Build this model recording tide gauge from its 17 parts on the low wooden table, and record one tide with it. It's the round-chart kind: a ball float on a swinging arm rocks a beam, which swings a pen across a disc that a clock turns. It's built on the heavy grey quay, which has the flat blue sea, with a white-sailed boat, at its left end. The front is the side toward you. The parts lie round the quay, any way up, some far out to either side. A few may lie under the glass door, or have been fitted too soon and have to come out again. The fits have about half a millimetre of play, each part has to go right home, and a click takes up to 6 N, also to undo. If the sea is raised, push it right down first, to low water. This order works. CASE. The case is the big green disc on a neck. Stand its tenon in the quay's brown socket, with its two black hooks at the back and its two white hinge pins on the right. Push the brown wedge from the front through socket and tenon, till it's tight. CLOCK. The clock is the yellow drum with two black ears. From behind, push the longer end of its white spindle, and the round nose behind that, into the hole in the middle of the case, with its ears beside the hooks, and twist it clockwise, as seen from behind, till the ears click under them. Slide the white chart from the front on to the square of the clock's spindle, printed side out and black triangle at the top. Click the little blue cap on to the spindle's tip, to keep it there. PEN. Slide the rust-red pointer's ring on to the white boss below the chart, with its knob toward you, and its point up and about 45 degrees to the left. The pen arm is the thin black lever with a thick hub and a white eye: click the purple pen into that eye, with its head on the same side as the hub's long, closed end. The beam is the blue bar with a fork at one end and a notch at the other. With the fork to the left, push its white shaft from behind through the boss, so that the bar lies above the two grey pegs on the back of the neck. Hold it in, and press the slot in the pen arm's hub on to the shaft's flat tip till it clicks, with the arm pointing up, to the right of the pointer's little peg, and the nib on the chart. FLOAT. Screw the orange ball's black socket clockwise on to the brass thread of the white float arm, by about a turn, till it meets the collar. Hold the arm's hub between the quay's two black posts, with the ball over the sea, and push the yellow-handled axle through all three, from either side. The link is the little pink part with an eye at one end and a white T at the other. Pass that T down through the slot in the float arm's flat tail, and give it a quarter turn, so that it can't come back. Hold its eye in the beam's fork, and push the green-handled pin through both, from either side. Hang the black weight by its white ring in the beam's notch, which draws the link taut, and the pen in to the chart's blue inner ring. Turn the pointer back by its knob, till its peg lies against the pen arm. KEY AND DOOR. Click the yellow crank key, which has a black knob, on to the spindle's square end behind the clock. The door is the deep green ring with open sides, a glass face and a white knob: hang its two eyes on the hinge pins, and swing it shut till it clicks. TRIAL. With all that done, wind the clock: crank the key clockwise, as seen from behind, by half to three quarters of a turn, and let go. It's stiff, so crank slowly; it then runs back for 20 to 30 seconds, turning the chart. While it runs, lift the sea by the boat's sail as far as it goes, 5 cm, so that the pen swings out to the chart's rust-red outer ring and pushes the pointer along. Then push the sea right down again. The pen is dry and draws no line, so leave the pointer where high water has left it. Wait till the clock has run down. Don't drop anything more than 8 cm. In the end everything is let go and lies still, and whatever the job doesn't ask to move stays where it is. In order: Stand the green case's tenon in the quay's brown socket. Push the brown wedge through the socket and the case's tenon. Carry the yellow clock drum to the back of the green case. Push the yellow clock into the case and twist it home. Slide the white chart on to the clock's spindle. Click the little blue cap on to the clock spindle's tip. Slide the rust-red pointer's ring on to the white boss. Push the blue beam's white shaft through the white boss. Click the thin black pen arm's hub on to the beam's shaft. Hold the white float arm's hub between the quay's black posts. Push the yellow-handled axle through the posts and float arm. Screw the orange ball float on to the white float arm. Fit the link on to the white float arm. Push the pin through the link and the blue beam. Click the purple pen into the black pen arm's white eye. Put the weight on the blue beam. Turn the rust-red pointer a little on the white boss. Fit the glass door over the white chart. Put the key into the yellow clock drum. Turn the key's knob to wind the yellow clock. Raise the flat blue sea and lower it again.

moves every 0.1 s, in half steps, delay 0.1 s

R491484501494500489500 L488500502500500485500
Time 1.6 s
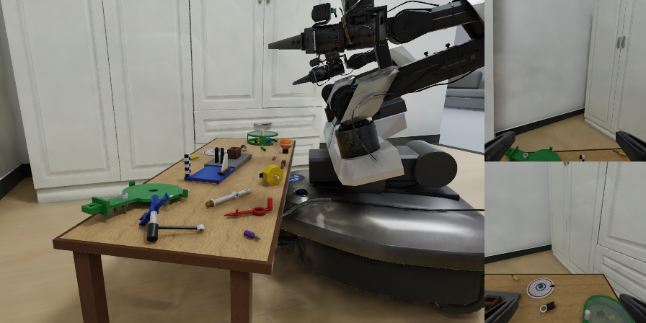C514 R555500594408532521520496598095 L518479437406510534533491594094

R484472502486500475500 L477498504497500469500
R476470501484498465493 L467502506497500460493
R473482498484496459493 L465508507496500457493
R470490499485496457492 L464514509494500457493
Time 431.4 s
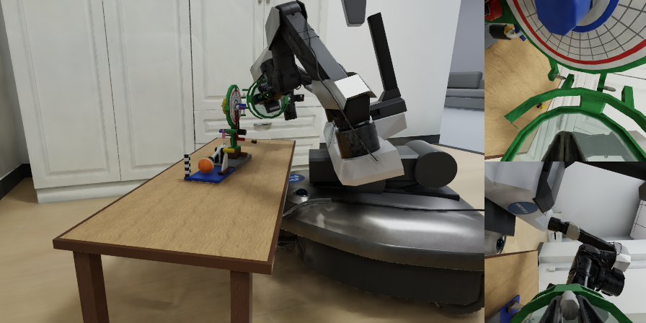C514 R544514553486499401500400501014 L517517553470531590467408521000

hold
R500506500
R499510497
R501512498
R501512498
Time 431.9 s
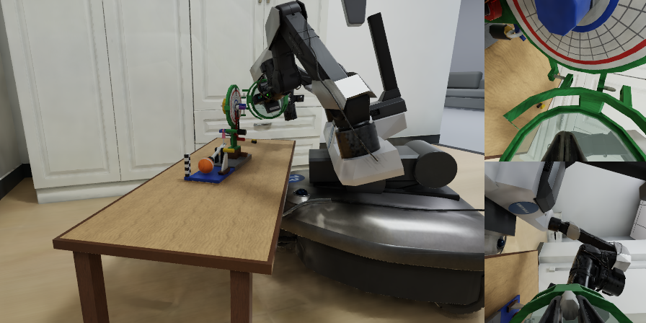C514 R544515553486499401500400501014 L517517553470531590467408521000

R500510500
R500510500
R500510500
R501512498
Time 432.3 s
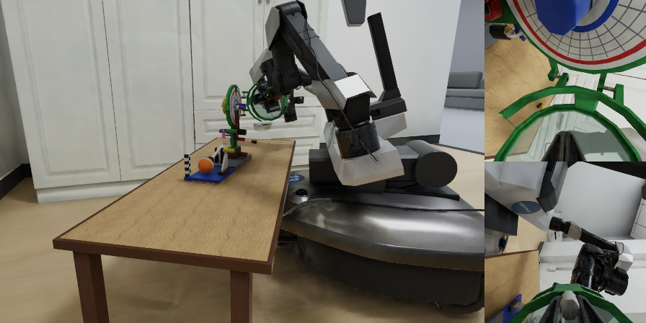C514 R544516553485499401500400501014 L517517553470531590467408521000

R501508498
R500504500
hold
hold
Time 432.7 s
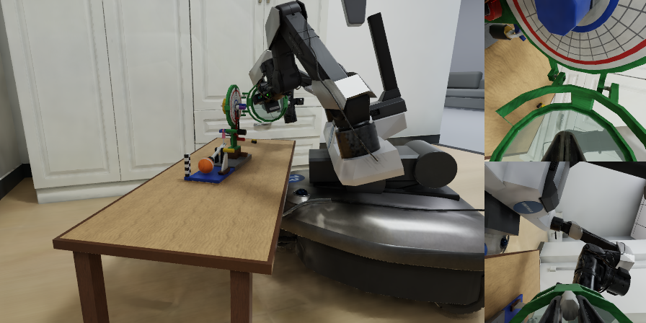C514 R544517553485499401500400501014 L517517553470531590467408521000

hold
R501506498
R501512498
R501514498
R501514498
R500508500
hold
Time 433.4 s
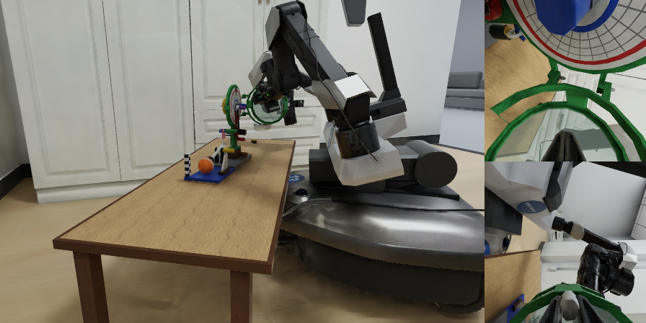C514 R544520553485499401501400501014 L517517553470531590467408521000

hold
hold
L489492474504498491500
R500500500 L478484446507494481500
R499498502499500502490 L467472431510490480500
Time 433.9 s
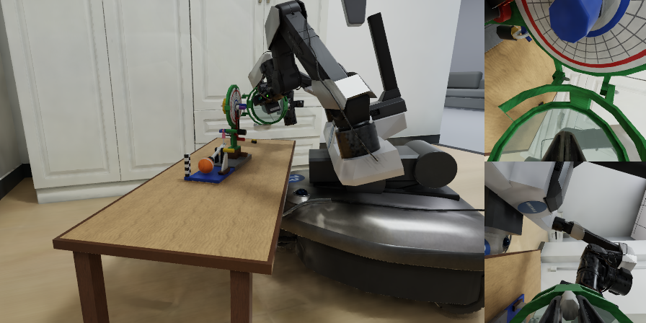C514 R544520553486499401501400501014 L517518550471532590462410520000

R499498502499500502514 L465466430512490481500
R500498500502500501509 L467468431511492478500
R500498500502500501507 L467472431508492480500
L465470430510490480500
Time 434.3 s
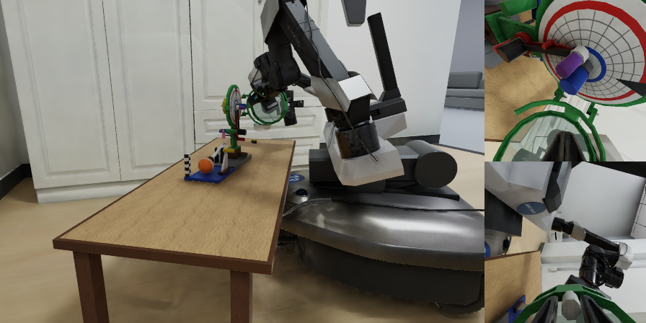C514 R544520553486499401500400501023 L512514537471532590447416513000

L465470430510490480500
L467472431510490480500
R501500518 L468472429508490480500
R505500536499500502500 L469476427508490480500
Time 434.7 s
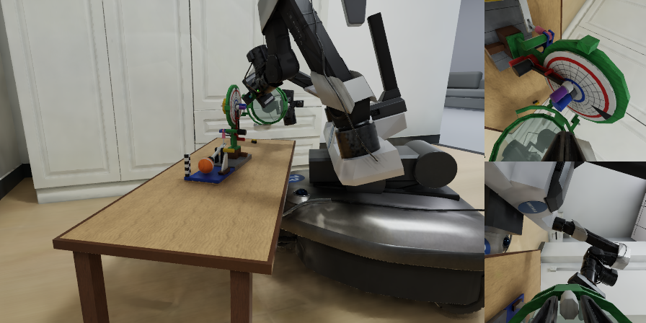C514 R544519553487499401502400501023 L507510524471531591434425505000

R503502546 L468476429508490480500
R502504544501500507500 L478484457504494489500
R503502540501496518500 L488490482
R504500527502492529495 L499494497
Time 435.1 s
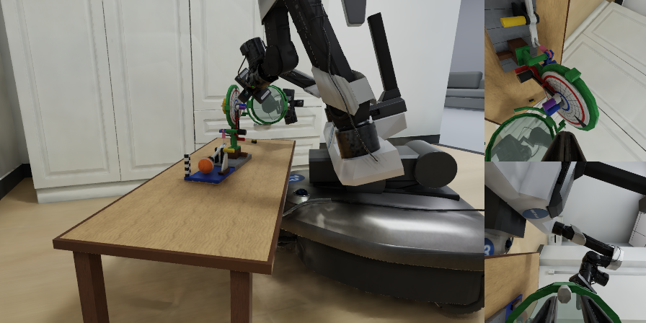C514 R546519560490498400507400501023 L502507514470531590427432499000

R503498519502490533495
R506496511504486534495
R507496509504484534500
R505494509502484538500
